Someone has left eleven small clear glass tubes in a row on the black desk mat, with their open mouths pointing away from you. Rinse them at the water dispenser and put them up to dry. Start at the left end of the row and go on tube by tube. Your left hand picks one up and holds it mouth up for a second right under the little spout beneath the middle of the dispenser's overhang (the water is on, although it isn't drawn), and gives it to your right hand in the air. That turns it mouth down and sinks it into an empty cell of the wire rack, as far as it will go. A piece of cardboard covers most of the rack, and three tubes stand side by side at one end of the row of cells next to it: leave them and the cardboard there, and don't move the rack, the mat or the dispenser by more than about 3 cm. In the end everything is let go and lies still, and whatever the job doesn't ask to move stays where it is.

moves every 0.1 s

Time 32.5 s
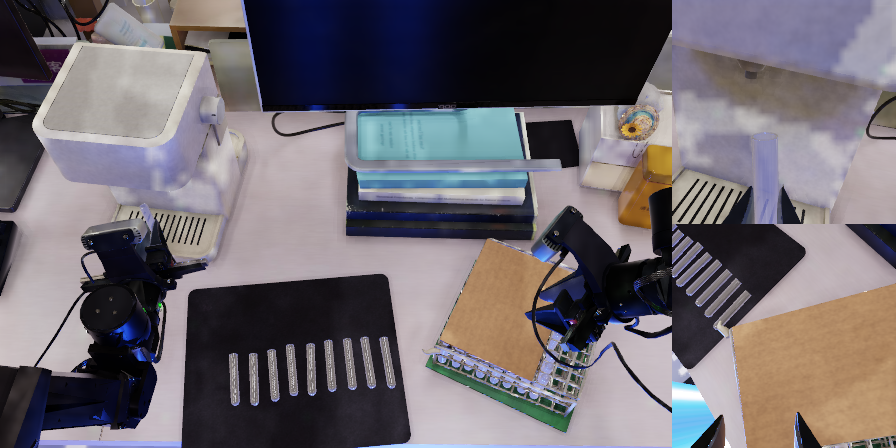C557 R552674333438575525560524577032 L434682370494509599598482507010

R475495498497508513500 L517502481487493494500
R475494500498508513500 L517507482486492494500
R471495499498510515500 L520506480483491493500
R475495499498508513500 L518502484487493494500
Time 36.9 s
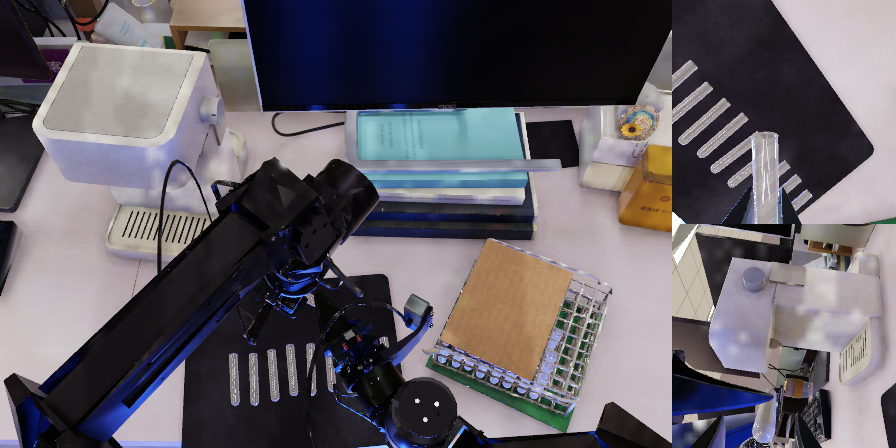C557 R490674337447493584510599514032 L482674341485595527554485583010

R490502505
R493501504499499499491
R495501502499499499491
R497501501500499499479
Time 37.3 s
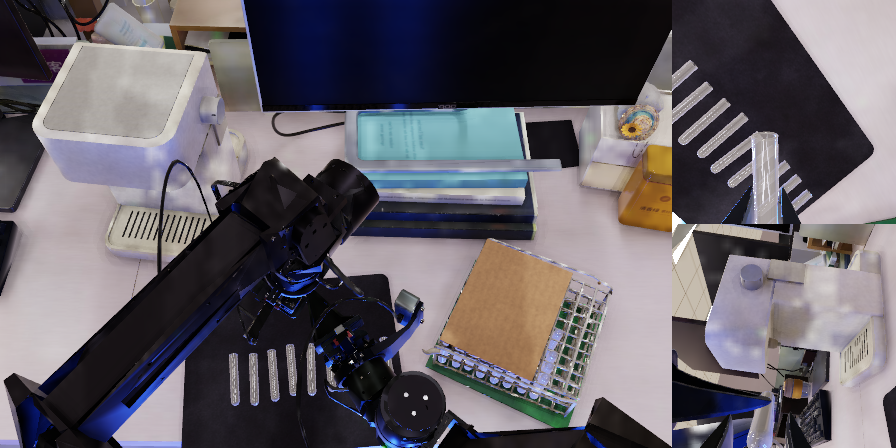C557 R488674338447493585510599514020 L482674341485595527554485583010

R498501501500500499483
R499501500500500499492
hold
hold
hold
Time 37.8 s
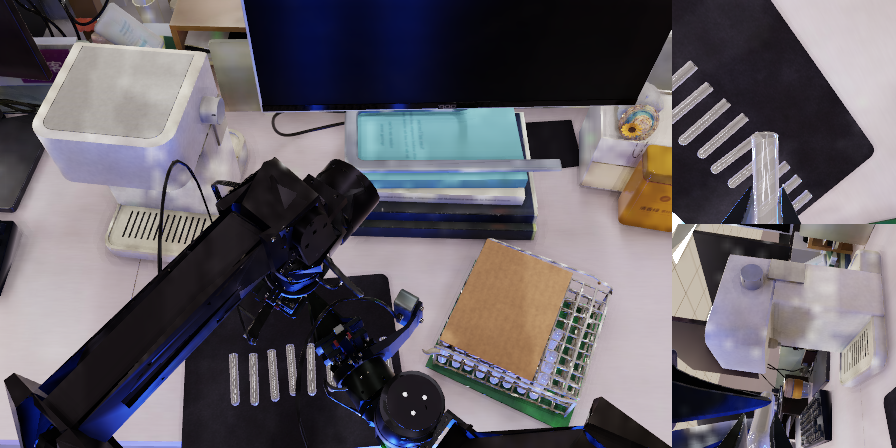C557 R488674338447493585510599514011 L481675341485595527554485583010

L500500500500500500520
L500500500500500500520
L500500500500500499512
hold
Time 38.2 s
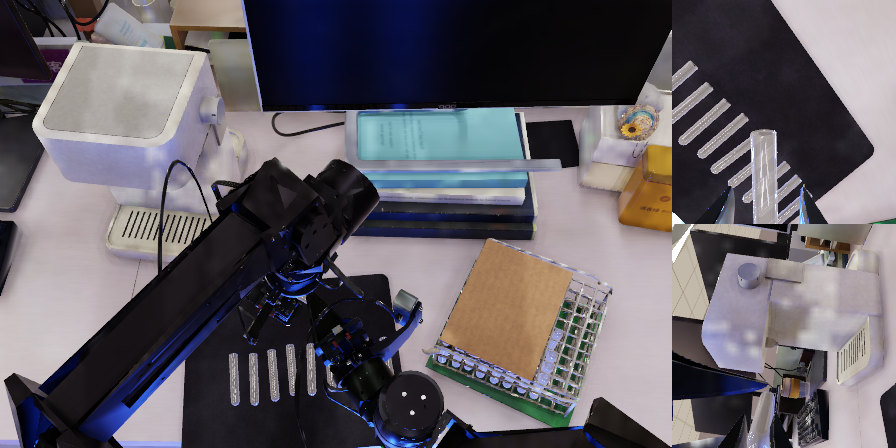C557 R488675338447494584511598514011 L481675341485595527554485583029

hold
hold
hold
R502499499500498499500
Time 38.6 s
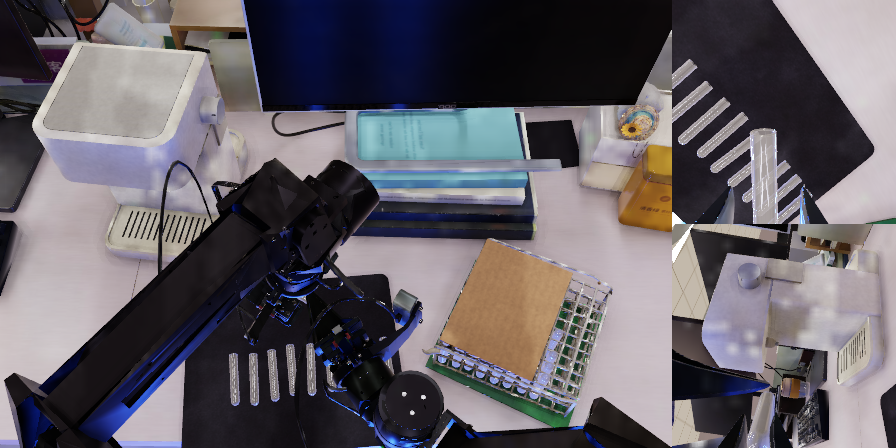C557 R488675338447494584511598514011 L482675341485595527554485583030

R504499498501497497500
R510498494502494492500 L499500501
R516497492503492488500 L497500502500501500500
R524496489503489485500 L494500502499503501500
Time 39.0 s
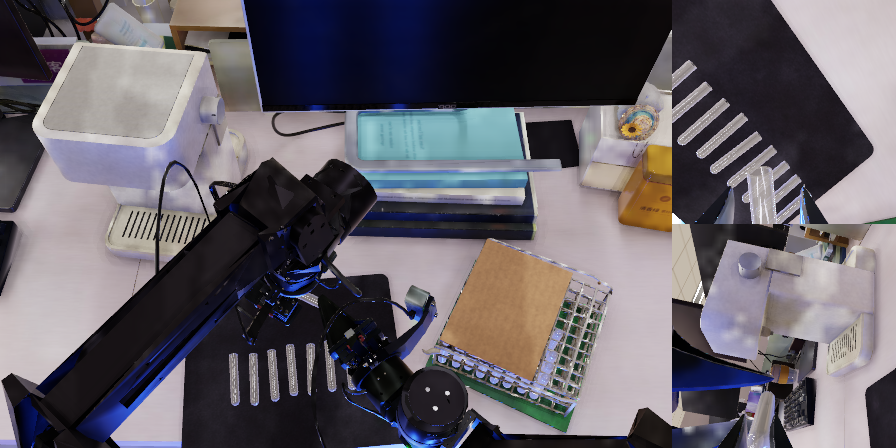C557 R493673336440498580520596517011 L481675341485595527554484583030

R530497487503488483500 L492500503499505501500
R520500491502491488500 L494501502499504501500
R521502491502491488500 L493503500500506501500
R528502489502489485500 L491505499499509502500
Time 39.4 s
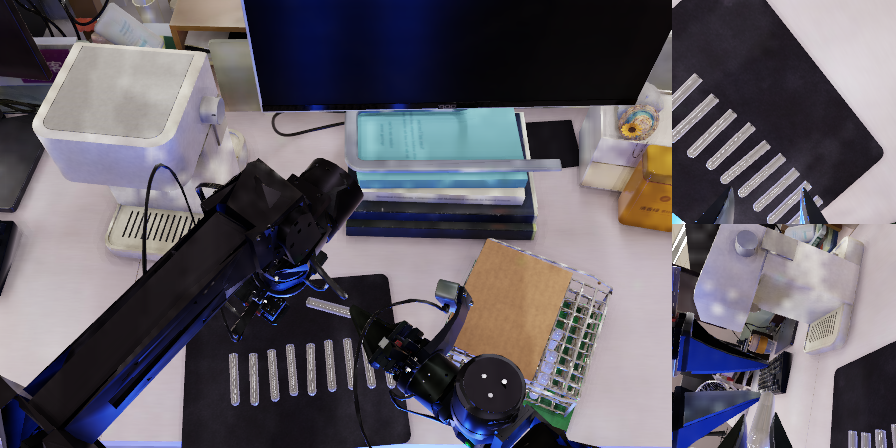C557 R503672332431507572533591523010 L478676341486595527559486579030

R522499494502492489500 L494503501500508501500
R521501493502491488500 L490508498500508501500
R529503491502489484500 L485513494499510501500
R523501494502492489500 L489509497499508501500
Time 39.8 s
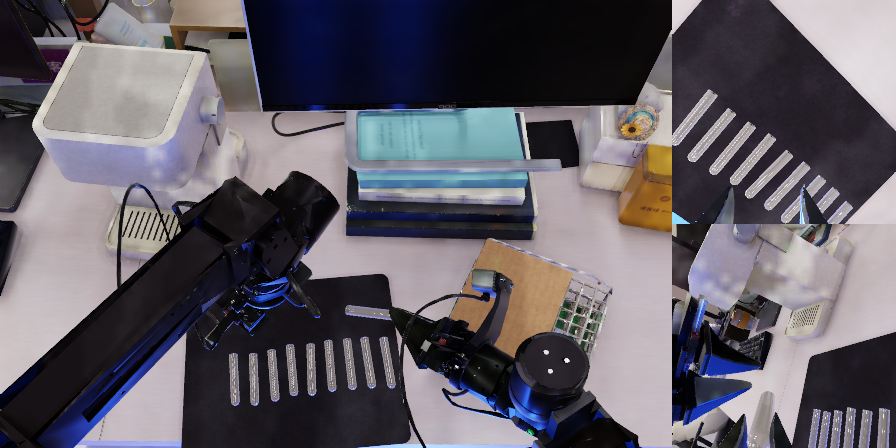C557 R513670330426516565544584530010 L473679340487596527567489573030

R522504492501490488500 L491510497500508501491
R529502492502488485500 L489515492500510502491
R522499495502492489500 L492511494500508501495
R522502493502491488500 L493511496500508501500
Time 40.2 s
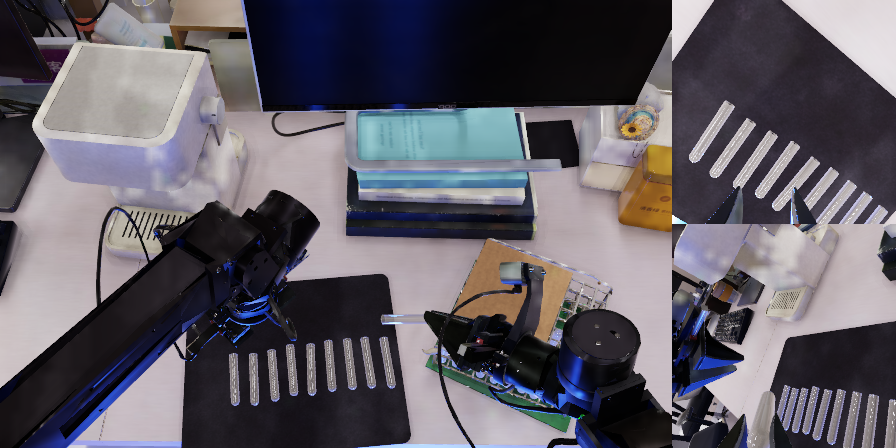C557 R523670328422526557553576537010 L469684337488596527574491566021

R529503492502488485500 L491515492500510501500
R523500494502491489500 L492512494499508501500
R522503492501490489500 L493512495500508501500
R529503493502488486500 L492517492500510501500
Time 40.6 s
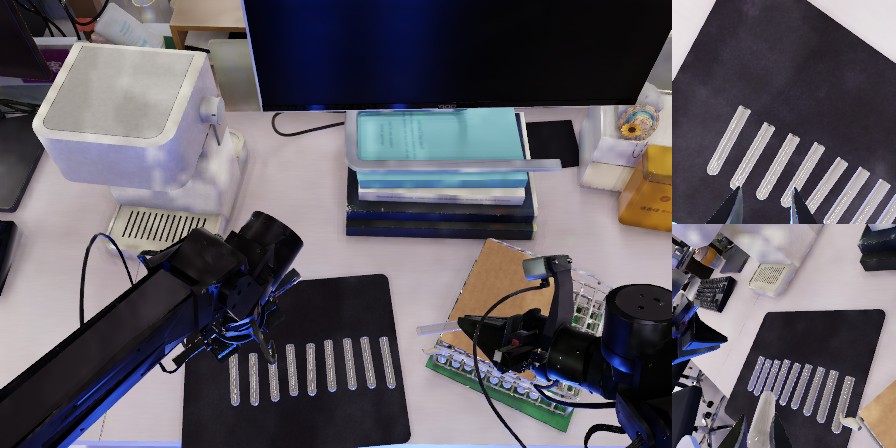C557 R533669327421537550560566546010 L465689333489596527581493558021

R522501494502491490500 L494513493500508501500
R522505491501490489500 L495512495500508501500
R530505492502488486500 L493516493500510501500
R523504494501491490500 L494513494499508501500
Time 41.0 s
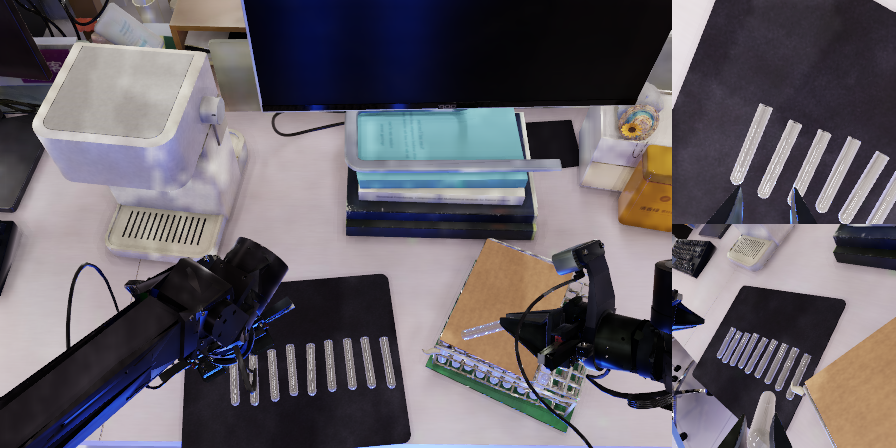C557 R544670327424548543565554554010 L462695329491596526587495550021

R522507491501489490500 L497511496500508501500
R528506492502487487500 L497513496500510501500
R522504493501491491500 L497510497499508501500
R517508492501490490500 L498509498500508501500
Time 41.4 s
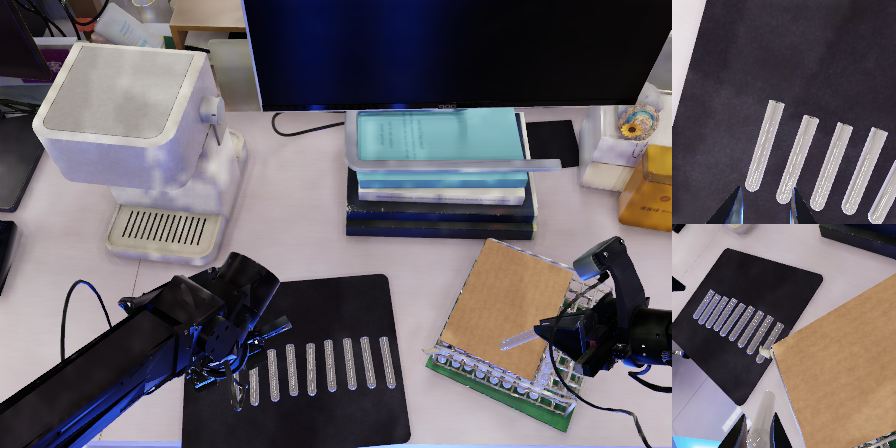C557 R553671325427558535564543563010 L461699327492596526591496541021

R521509494502488486500 L498510497500510501500
R516507495501492490500 L498508498499507501500
R512508494501491490500 L499506500499508501500
R513509496501490487500 L499507499500510501500
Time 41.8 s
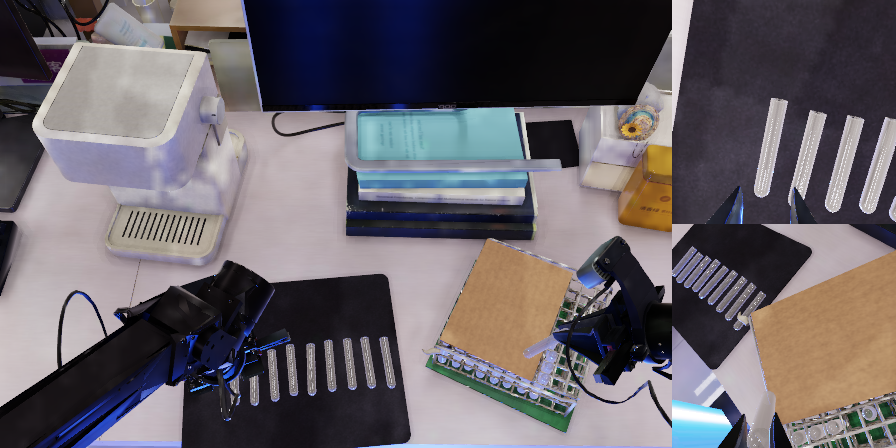C557 R559674325433568529562530572010 L460702326493596526595498531021

R510508496500492490500 L499506499499508501500
R508509495500492490500 L500505500499508501500
R507509495501491488500 L500506500499509502500
R506508496501493490500 L500506500499508502500
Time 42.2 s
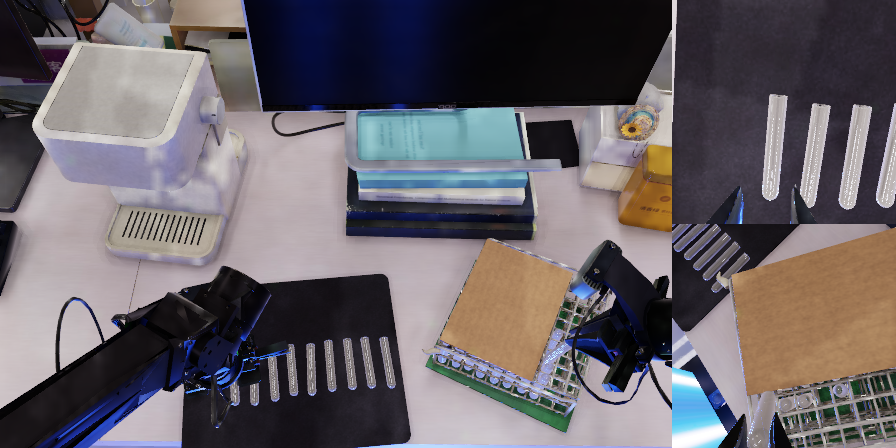C557 R563677324442577525558519579010 L459704325495597525598500522021

R504507496501493490500 L500505500500506501500
R503508497500492489500 L500506500500505501500
R502507497500492490500 L500505501499505501500
R502508496500492490500 L501503502499504500500
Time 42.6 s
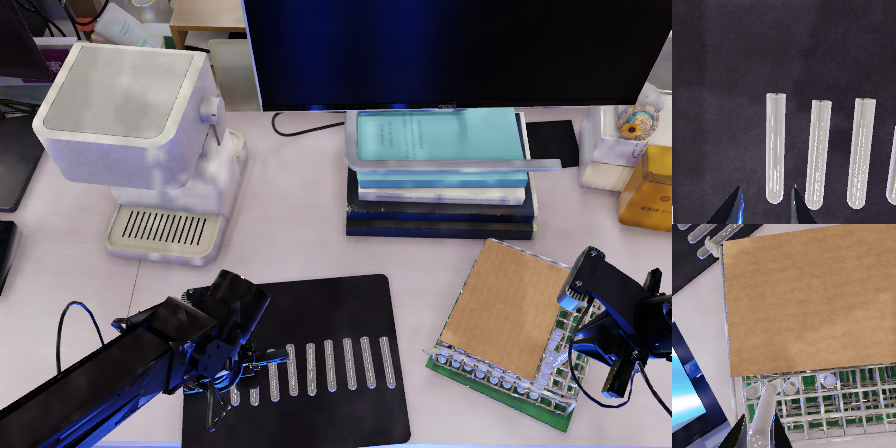C557 R564680324451584521551508585010 L459705325495597525599501516021

R502508496501491488500 L501504501499504500500
R501507497500493490500 L501503501
R501506497500496494500 L500503501
R501503497 L500503501
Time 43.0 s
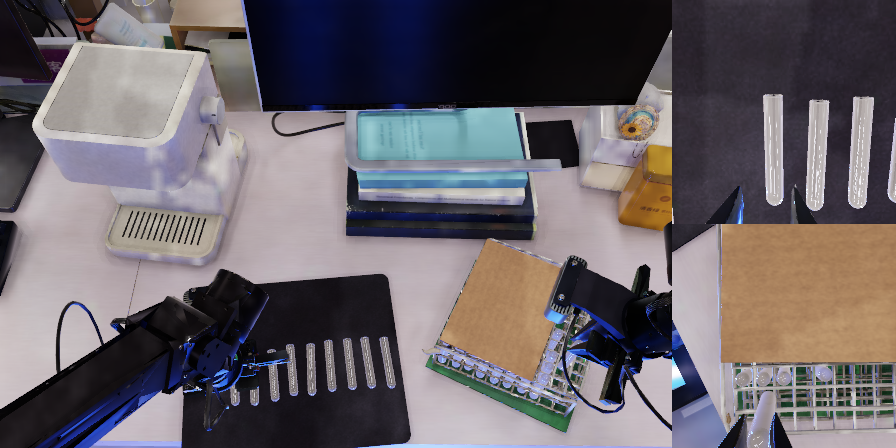C557 R564682324459589519545501589010 L459705325496597525599501513021

R500502497 L500503501
R499501497 L501503500
R499501497 L501502500
R499500497
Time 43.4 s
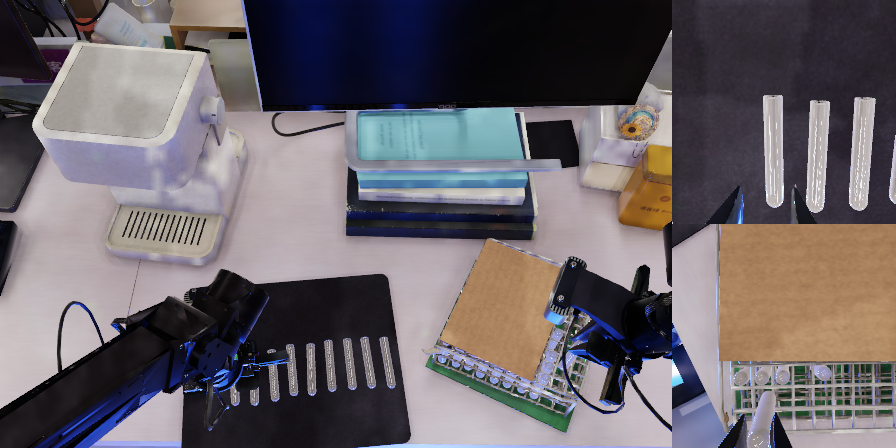C557 R565682324460589519545501590010 L459706325496597525599501513021

R499500497
R499500497
R499500498
hold
